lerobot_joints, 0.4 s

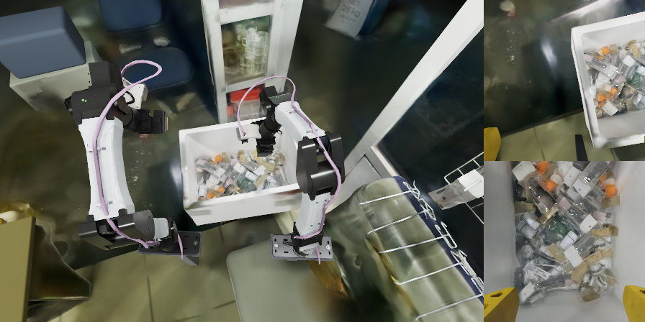R joints 18 108 87 -62 -18 -85, 347 -62 435, 2 33 -94, 97 22 10, 69. L joints 14 76 98 -84 5 11, 270 275 641, 48 3 -87, 3 -100 -1, 94. Camera -155 -16 1212, 48 1 -88, 3 -100 1
{"right_j1.pos": 17.6, "right_j2.pos": 107.8, "right_j3.pos": 86.6, "right_j4.pos": -61.6, "right_j5.pos": -18.0, "right_j6.pos": -85.3, "right_grip.pos": 73, "left_j1.pos": 13.7, "left_j2.pos": 76.3, "left_j3.pos": 98.2, "left_j4.pos": -83.6, "left_j5.pos": 5.1, "left_j6.pos": 10.9, "left_grip.pos": 100}

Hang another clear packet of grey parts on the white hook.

{"right_j1.pos": 34.6, "right_j2.pos": 134.8, "right_j3.pos": 113.8, "right_j4.pos": -82.5, "right_j5.pos": -16.1, "right_j6.pos": -101.2, "right_grip.pos": 74, "left_j1.pos": 13.7, "left_j2.pos": 76.3, "left_j3.pos": 98.2, "left_j4.pos": -83.6, "left_j5.pos": 5.1, "left_j6.pos": 10.9, "left_grip.pos": 100}
